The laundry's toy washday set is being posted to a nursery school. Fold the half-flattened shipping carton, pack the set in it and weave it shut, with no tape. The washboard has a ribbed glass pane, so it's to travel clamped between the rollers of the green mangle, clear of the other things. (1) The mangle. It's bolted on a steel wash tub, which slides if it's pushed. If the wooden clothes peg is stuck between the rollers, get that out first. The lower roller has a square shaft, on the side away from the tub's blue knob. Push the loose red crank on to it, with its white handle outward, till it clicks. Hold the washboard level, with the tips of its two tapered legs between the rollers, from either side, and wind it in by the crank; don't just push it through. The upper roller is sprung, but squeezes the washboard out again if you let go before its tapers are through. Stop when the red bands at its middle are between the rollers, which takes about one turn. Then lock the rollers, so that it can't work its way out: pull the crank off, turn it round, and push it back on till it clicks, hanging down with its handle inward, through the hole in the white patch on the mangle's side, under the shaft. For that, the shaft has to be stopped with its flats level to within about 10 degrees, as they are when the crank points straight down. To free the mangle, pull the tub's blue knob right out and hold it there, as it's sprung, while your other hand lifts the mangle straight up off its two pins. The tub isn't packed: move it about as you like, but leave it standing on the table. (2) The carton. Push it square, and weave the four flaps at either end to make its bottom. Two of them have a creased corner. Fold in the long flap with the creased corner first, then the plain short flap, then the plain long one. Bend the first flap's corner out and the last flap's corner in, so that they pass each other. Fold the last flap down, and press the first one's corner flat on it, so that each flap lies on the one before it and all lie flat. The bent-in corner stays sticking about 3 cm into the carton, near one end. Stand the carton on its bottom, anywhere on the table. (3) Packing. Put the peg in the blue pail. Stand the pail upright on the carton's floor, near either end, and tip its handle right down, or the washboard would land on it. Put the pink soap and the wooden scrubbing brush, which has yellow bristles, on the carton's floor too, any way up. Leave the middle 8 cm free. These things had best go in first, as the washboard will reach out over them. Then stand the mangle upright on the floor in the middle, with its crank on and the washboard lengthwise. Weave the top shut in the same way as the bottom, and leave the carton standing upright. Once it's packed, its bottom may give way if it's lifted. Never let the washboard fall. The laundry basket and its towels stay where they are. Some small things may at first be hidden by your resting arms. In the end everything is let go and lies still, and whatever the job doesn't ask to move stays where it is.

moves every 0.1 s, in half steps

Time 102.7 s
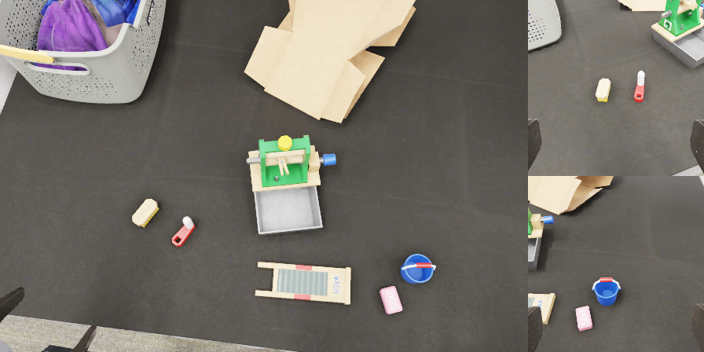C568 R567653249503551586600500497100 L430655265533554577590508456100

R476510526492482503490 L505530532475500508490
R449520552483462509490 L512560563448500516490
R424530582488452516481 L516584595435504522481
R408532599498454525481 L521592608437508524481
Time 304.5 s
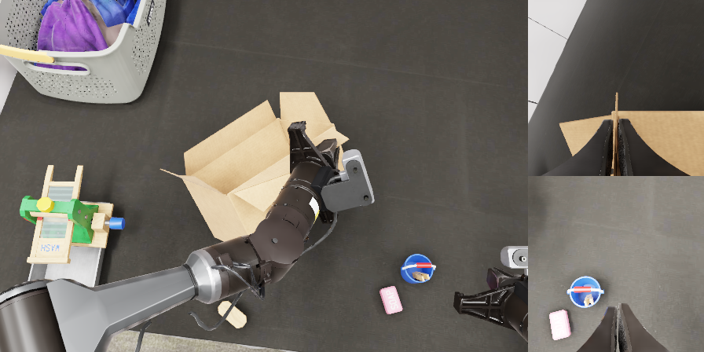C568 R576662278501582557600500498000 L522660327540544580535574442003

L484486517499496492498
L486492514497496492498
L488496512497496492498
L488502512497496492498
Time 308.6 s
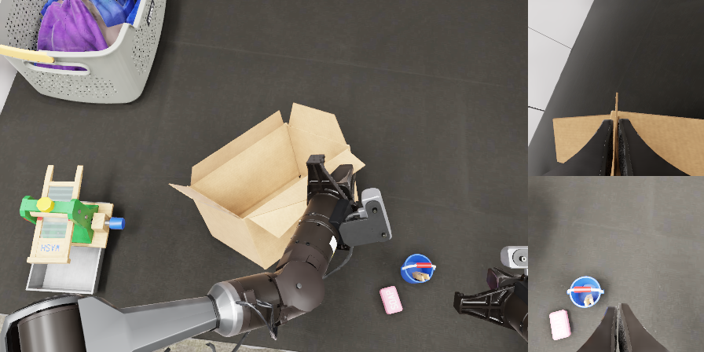C568 R576662278501582557600500498000 L529663316541539582533578447003

L521518466489492483498
L520518471489492483498
L518518473489490483498
L516512475494490485498
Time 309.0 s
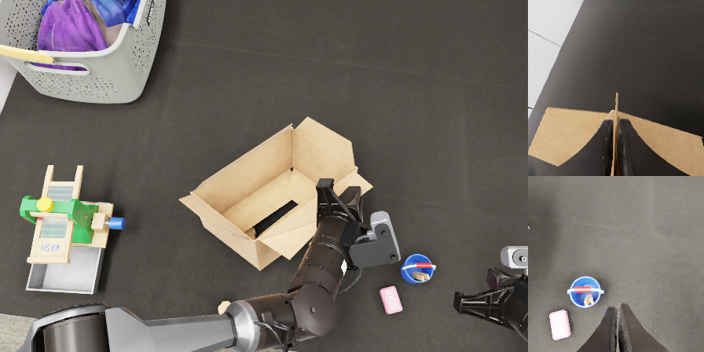C568 R576662278501582557600500498000 L532670310540541582535576445003

L516500475495490483498
L515484481495494483498
L516478485497494480498
L516478487497494480498
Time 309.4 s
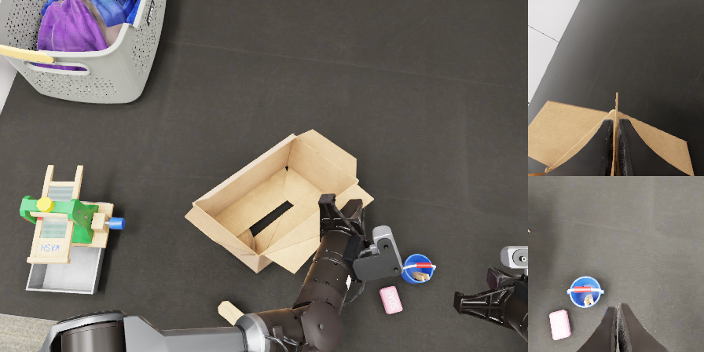C568 R576662278501582557600500498000 L533674307539541583537575445003

L518478487497496482498
L518482487495498483498
L518486487493498483498
L518488487493498483498
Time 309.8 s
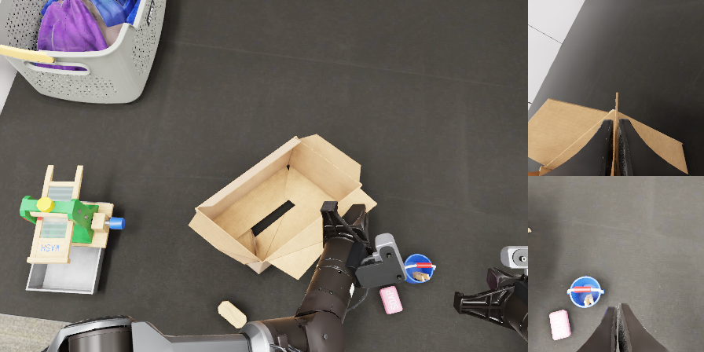C568 R576662278501582557600501498000 L535674305539538584539575447003

L518490487494498485498
L518494487494498485498
L518496487492498485498
L515494490492498485498
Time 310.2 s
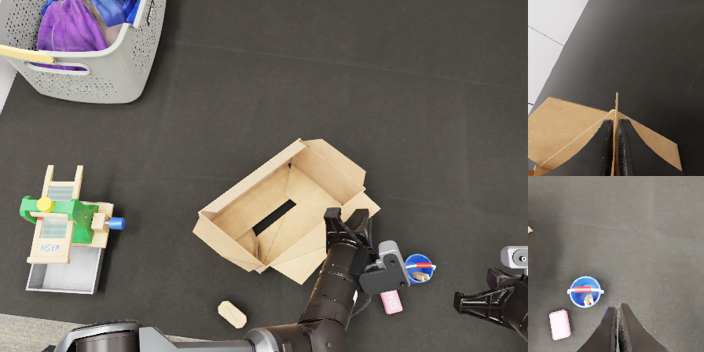C568 R576662278501582557600501498000 L536674303539537584540576448003

L511492494490498485498
L510492497490498485498
L510492498490498485498
L510492498490498487498
L510492498490498487498
L510492498490498487498
L510492498490498487498
